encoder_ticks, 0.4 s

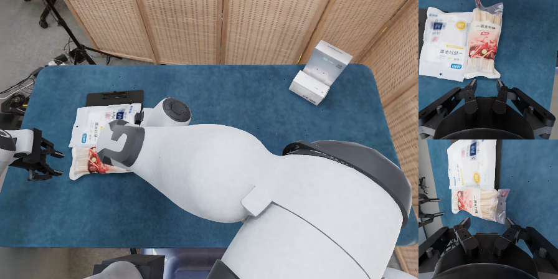R joints 44 24 5 -124 61 156 -60, 381 229 81, -8 49 -87, 12 -86 -50, 85. L joints 4 10 33 -144 -32 140 97, 353 486 79, 6 -27 -96, -98 -21 0, 50. Camera 146 -12 837, 38 1 -93, 3 -100 0
2551,2324,2108,640,2744,3826,1368,85,2096,2156,2427,407,1687,3643,3152,50

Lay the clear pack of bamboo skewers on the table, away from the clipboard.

2535,2352,2128,667,2768,3835,1335,85,2103,2178,2426,402,1671,3672,3155,50
